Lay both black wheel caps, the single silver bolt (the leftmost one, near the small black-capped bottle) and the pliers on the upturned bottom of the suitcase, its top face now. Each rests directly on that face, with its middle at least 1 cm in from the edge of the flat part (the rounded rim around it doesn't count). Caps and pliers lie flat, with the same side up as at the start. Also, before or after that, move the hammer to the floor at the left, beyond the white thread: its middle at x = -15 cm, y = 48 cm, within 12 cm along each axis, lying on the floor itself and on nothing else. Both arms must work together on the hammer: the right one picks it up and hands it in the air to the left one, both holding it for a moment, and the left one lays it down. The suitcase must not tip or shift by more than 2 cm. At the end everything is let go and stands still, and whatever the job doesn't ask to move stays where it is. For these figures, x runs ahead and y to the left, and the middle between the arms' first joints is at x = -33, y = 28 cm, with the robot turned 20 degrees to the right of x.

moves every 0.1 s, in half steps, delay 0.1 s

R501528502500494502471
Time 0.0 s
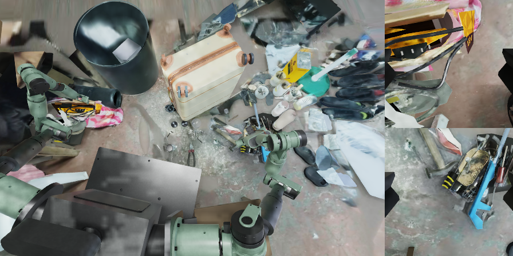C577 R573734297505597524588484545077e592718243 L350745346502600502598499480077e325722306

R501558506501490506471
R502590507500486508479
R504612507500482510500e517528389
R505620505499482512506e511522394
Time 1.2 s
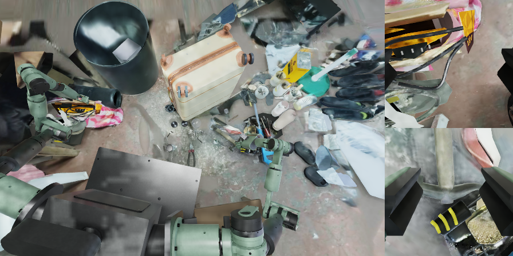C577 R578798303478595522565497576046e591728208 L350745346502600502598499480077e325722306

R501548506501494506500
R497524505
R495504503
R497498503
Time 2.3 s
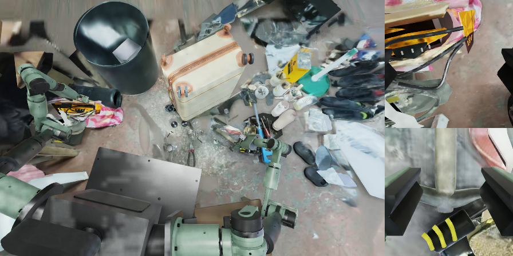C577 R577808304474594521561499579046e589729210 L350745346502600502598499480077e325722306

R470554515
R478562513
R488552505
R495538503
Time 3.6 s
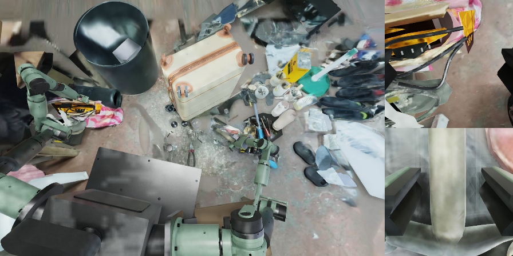C577 R572825307474594521562499578041e582732214 L350745346502600502598499480077e325722306

R500500500500500500464
R500500500500500500472
R500500500500500500472
R500500500500500500472
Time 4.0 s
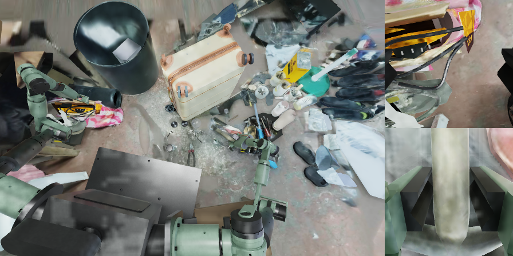C577 R572825307474594521562500578029e582732214 L350745346502600502598499480077e325722306

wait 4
R500482500 L515500496502508499478
R500464500 L530502489503514497478
R497438497 L550504481506524493483
R493414496 L563504476508532492500e491506487
R475398492502496500490 L577506469509536490505e489506487
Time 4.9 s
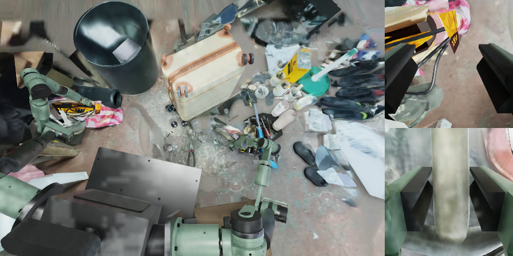C577 R569815307474594521562500578029e583732212 L358745344506600506594496466051e327723304

R458392486501492502490 L584506467511542490500
R437400479501486504490 L589506466511544490500
R424410475503482503490 L589506466511542488500
R416418473503482503490 L587506463511542488500
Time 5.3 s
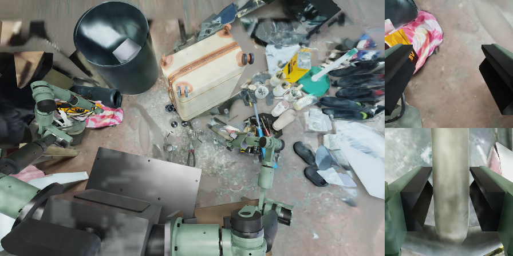C577 R559793303470593520556500583029e586731211 L377746337516598510578494438053e328725301

R410422472503482505490 L587506463511542490500
R402430478503482505490 L589504466511542490500
R395438485503482505490 L589504466509542488500
R389448492505486503490 L587506465509542488500
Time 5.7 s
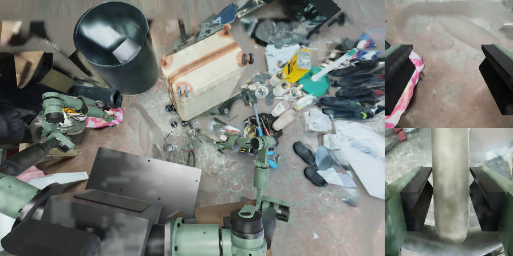C577 R540777298466592518545500589029e583732215 L396747329528595511553494416053e331727298

R385456497508492502490 L587506463511542488500
R380466504508494502490 L589504464511542488500
R376474509508494500490 L587506465511542490500
R375480513508494500490 L587506465511542490500
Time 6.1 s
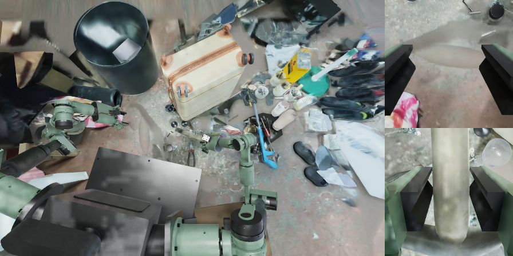C577 R515769298464591520540495592029e571735223 L415748322540592508522498403053e335728296

R375486515508494502490 L589504466511542488500
R375488515508494502490 L589504464509542488500e534502496
R375488515510494500490 L587504463509542490500e538502497
R390490514508496500490 L580502468509536490500
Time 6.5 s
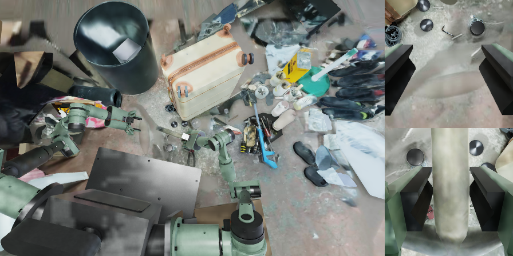C577 R488766301462589524536490593029e555738230 L434750314548588500489506401053e340728296

R405490512506496501490 L570502474508532492500
R430492510506496501490 L552502480506524493500
R447494506 L541502483505518495500
R474498504 L523502491503510497500
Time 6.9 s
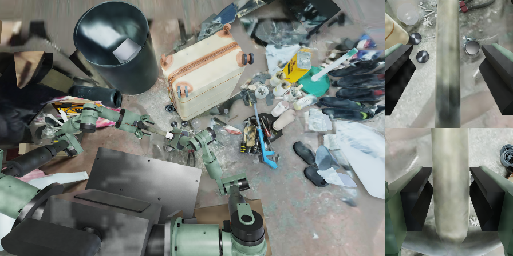C577 R470765303461588527533486593029e543738234 L448750309553585493468513406053e346727297

R491498502 L507498498
hold
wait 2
L513518499
L523534497
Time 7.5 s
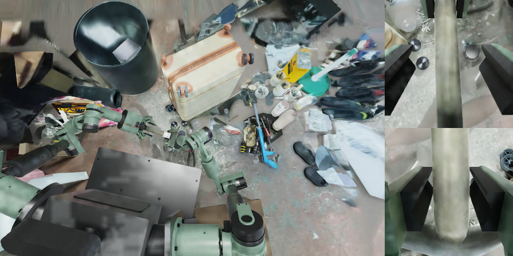C577 R468764304461588527533486593029e541738235 L451751308554584493466514407053e347727297

L528542496
L530544497
L526534496
L519526496e501496504
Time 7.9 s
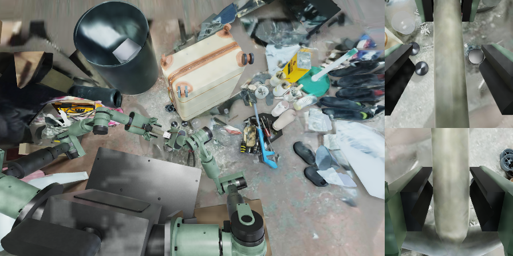C577 R468764304461588527533486593029e541738235 L456759307554584492466514407053e348729294

L513520499e497494512
L508516500
L506508499
hold
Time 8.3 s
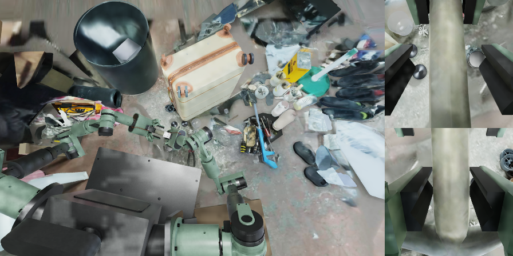C577 R468764304461588527533486593029e541738235 L459764307554584492466513407053e348729295

hold
hold
L500500500500500500460
L500500500500500500460
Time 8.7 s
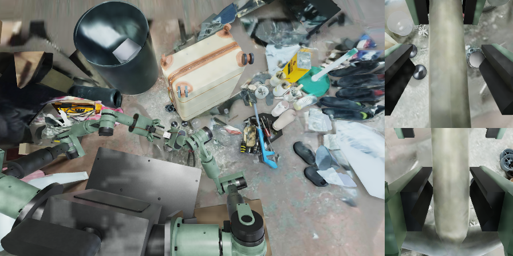C577 R468764304461588527533486593029e541738235 L459764307554584492466513407048e348729294

L500500500500500500460
L500500500500502500470
L500500500500502500471
L500500500502500500471
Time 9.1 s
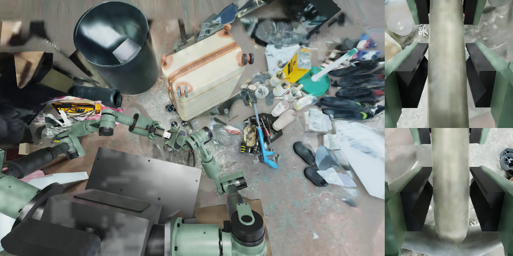C577 R468764304461588527534486593029e541738235 L459764307554584492466513407030e348729295

hold
hold
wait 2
R500500500500500500540
R500500498500500500540
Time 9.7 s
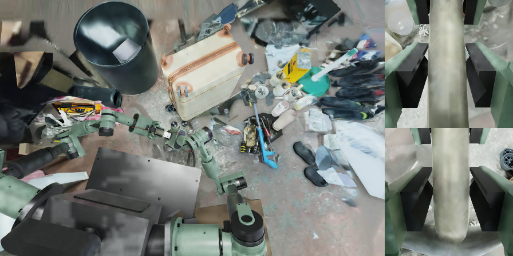C577 R468764304461588527534486593030e541738235 L459764307554584493466514407030e348729295

R500500500500502500540
R502500500500502500523
R500500498500500500508
hold
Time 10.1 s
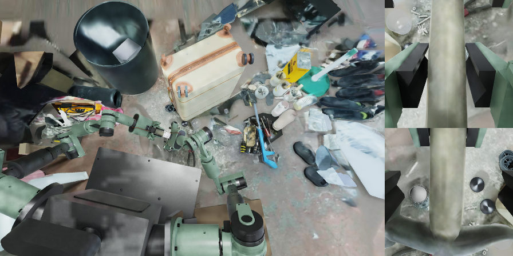C577 R468764304461588528533485593072e541738235 L459764306553585493465514407029e348729294

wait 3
L500524502
L499546504
L484566508498508501490
L470580511496516501490
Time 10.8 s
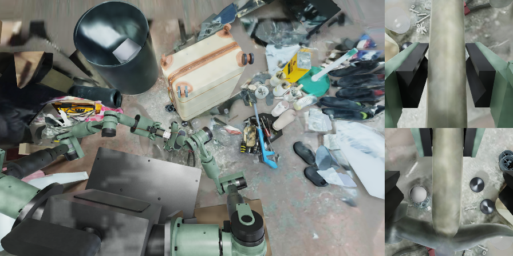C577 R468764304461588528533485593072e541738235 L459771307553584491464513408029e346729294

L450566513492532500490
L436546511489546502490
L431534514487548501490
L429532514487548501490
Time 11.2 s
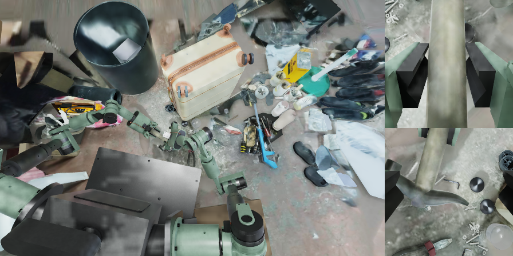C577 R468764304461588528533485593072e541738235 L447784309547583472439508421029e339726300

R514508495498484500500 L427532513487548501490
R526516488496470499500e552492523 L425532511487548501490
R542524481494456499500 L424534506489548502490
R553528478493442496500 L429530503489548502490
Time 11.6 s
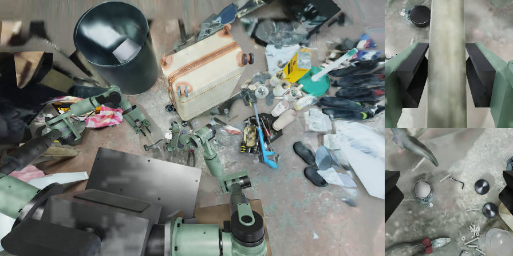C577 R470766301457588519517487598072e547736238 L431792311532580449414503450029e341718310

R557530477491440496500 L426530499491550504490
R557528477490440498500 L423530494493550502490
R557528477492440498500 L419530487496550501490
R555530476493438496500 L417530484500550502490
